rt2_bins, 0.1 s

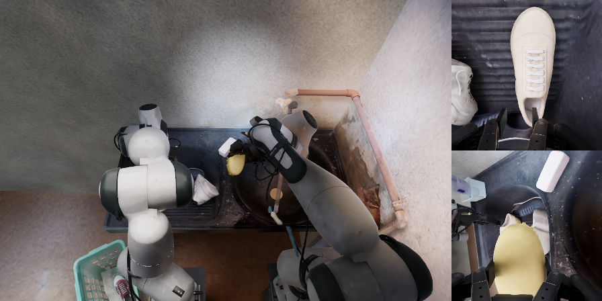R 408 -23 211, 11 61 -78, -14 -77 -62, 65. L 478 311 12, -28 1 -96, 4 100 0, 39. Camera -132 36 1102, 55 -2 -84, -5 -100 -1

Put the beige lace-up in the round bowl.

0 128 128 128 128 128 128 185 127 127 116 128 129 127 140
